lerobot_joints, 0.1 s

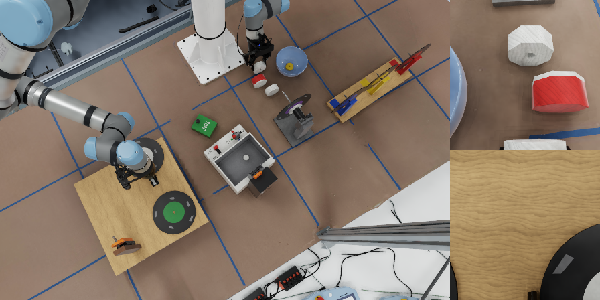R joints 54 -97 114 -74 121 137, 427 -514 113, 4 0 -100, -100 -2 -4, 0. L joints 5 -104 -118 -95 -63 -88, 188 154 37, 39 -3 -92, -9 -100 0, 61. Camera 787 -377 1445, -22 13 -97, 50 86 0
{"right_j1.pos": 53.9, "right_j2.pos": -96.6, "right_j3.pos": 114.2, "right_j4.pos": -74.2, "right_j5.pos": 120.6, "right_j6.pos": 136.7, "right_grip.pos": 0, "left_j1.pos": 5.2, "left_j2.pos": -104.2, "left_j3.pos": -118.3, "left_j4.pos": -95.1, "left_j5.pos": -62.6, "left_j6.pos": -88.1, "left_grip.pos": 69}

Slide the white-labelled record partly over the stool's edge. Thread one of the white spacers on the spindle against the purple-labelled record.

{"right_j1.pos": 53.1, "right_j2.pos": -98.0, "right_j3.pos": 115.4, "right_j4.pos": -73.6, "right_j5.pos": 120.1, "right_j6.pos": 137.5, "right_grip.pos": 0, "left_j1.pos": 5.2, "left_j2.pos": -104.2, "left_j3.pos": -118.3, "left_j4.pos": -95.1, "left_j5.pos": -62.6, "left_j6.pos": -88.1, "left_grip.pos": 24}
